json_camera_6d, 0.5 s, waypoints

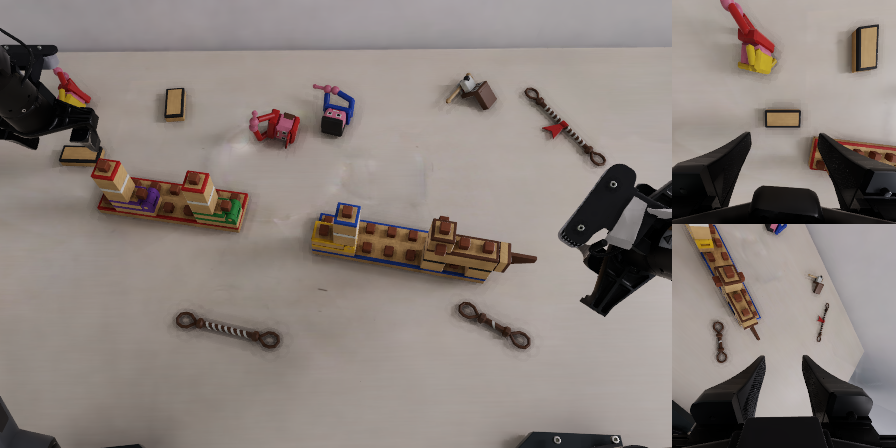R 294 6 566, -4 -12 99, 55 -83 -8, 47. L -416 -127 777, 1 32 95, 100 4 -3, 88. Camera 698, 0 -47 -88
{"right": {"position": [0.294, 0.006, 0.566], "rotation": [-0.832, -0.546, -0.100, 0.554, -0.829, -0.079], "gripper": 0.047}, "left": {"position": [-0.416, -0.127, 0.777], "rotation": [0.051, -0.947, 0.316, 0.999, 0.045, -0.028], "gripper": 0.088}}

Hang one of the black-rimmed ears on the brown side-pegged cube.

{"right": {"position": [0.294, 0.006, 0.566], "rotation": [-0.832, -0.546, -0.100, 0.554, -0.829, -0.079], "gripper": 0.048}, "left": {"position": [-0.417, -0.113, 0.826], "rotation": [0.042, -0.950, 0.309, 0.999, 0.037, -0.021], "gripper": 0.089}}
